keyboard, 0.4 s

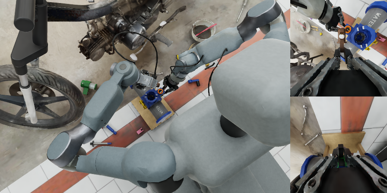R 103 1261 350, -32 91 -25, 58 -2 -81, 16. L 18 1114 364, 31 93 19, -32 29 -90, 11. Camera 1376, 0 97 25, 100 0 0

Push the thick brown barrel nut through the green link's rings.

R> x16 L> d13 f20 w21 k7 e16 j5 x11
